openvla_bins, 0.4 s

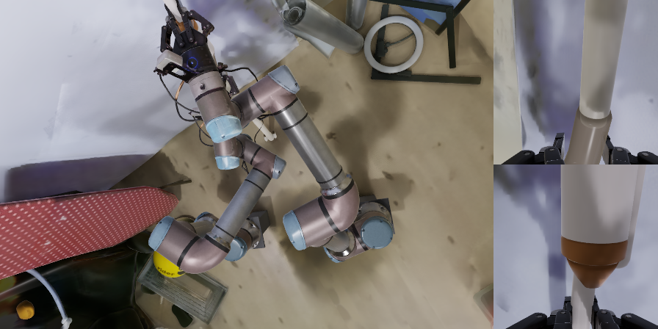R -166 -357 699, -39 -92 -3, -90 37 23, 21. L -104 -301 954, -14 -97 -22, -95 7 31, 43. Camera 1745, -30 9 -95

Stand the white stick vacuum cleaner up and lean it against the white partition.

121 128 127 131 130 118 1 127 124 126 130 132 118 9
